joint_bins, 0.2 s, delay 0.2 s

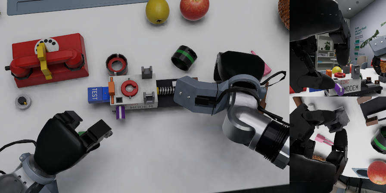R joints -36 -40 56 -3 -18 64 -1, 323 -157 58, 0 2 -100, 100 -3 0, 21, tips 5 70 126, 3 98 122, -41 42 60. L joints -12 68 -57 -4 45 -11 68, 219 99 107, 43 -55 -72, -27 68 -68, 29, tips 5 -65 119, 1 -108 125, -40 -49 61. Camera 54 30 776, 34 -3 -94, -8 -100 0

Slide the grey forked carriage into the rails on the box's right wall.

127 132 128 132 128 127 127 18 128 128 128 128 128 128 128 128 128 128 128 128 128 128 128 128 94 128 128 128 128 128 128 128 128 128
